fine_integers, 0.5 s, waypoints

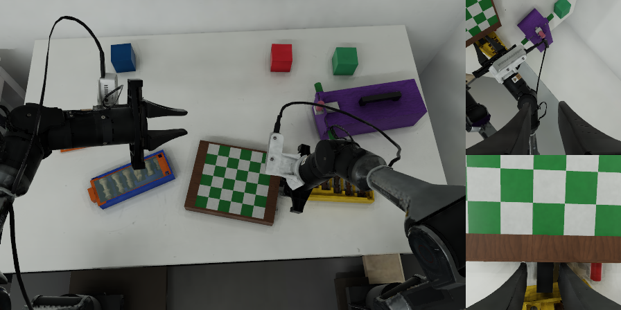R 250 -127 24, 8 25 -96, 97 -22 2, 29. L 293 84 270, 23 -90 -38, 76 -8 65, 25. Camera 0 -1 853, 37 -1 -93, -3 -100 0
24959,-12667,2421,-23206,-18572,-3349,2867,29290,8367,26990,17138,9855,-3615,2507

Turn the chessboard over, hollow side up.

25056,-12652,1806,-23220,-18550,-3140,2790,29286,8368,26983,17139,9857,-3617,2600
